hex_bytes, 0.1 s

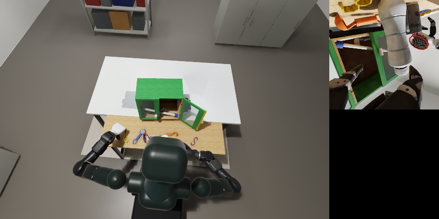R 107 1149 363, -66 9 75, -75 -20 -63, 81, tips 23 47 203, 20 144 199, 3 69 135, -20 76 137, -43 84 138. L -295 1244 461, 15 99 -7, 37 0 93, 46, tips 5 79 186, 9 146 182, 20 97 133, 42 104 129, 65 111 125. Camera 1277, 2 87 49, 100 -2 0

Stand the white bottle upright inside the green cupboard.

82682483A7C07FB79715F800800800800800800800800800800800800800800800800800800800800800827800800800800800800800800800800800800800800800
